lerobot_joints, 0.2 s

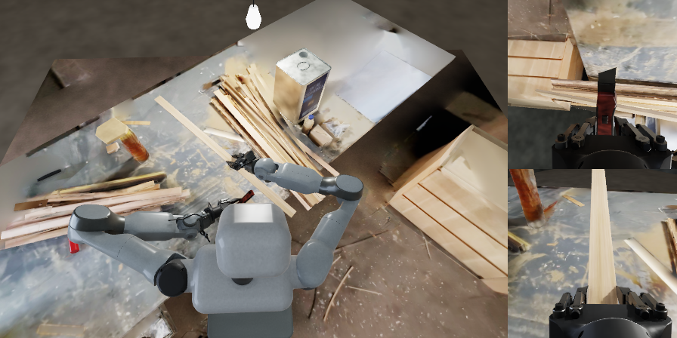R joints 23 52 -68 100 95 -25 18, 598 77 174, 53 59 -61, 74 -67 0, 43. L joints 128 29 -56 -138 106 15 18, 349 15 187, 49 -76 -43, 81 57 -9, 28. Camera -85 -38 1325, 47 -1 -88, -3 -100 -1
{"right_j1.pos": 22.6, "right_j2.pos": 51.9, "right_j3.pos": -67.7, "right_j4.pos": 99.9, "right_j5.pos": 94.7, "right_j6.pos": -25.4, "right_j7.pos": 18.2, "right_grip.pos": 48, "left_j1.pos": 127.5, "left_j2.pos": 29.2, "left_j3.pos": -55.5, "left_j4.pos": -137.9, "left_j5.pos": 105.8, "left_j6.pos": 14.7, "left_j7.pos": 18.3, "left_grip.pos": 32}

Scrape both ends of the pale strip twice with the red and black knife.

{"right_j1.pos": 21.7, "right_j2.pos": 64.8, "right_j3.pos": -67.3, "right_j4.pos": 91.3, "right_j5.pos": 100.4, "right_j6.pos": -23.0, "right_j7.pos": 28.8, "right_grip.pos": 0, "left_j1.pos": 132.8, "left_j2.pos": 39.1, "left_j3.pos": -63.9, "left_j4.pos": -133.9, "left_j5.pos": 100.5, "left_j6.pos": 17.0, "left_j7.pos": 21.5, "left_grip.pos": 0}
